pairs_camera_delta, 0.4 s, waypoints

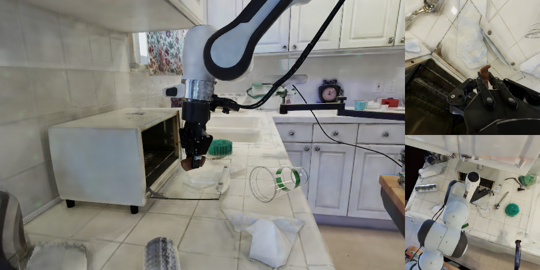R -27 75 651, -7 98 18, 55 19 -81, 26. Camera 301, -3 -97 -23

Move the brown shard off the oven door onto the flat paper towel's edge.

position x=+9 y=-8 z=-4 rotation rx=-0.5 ry=+0.6 rz=-0.8 grip=-26
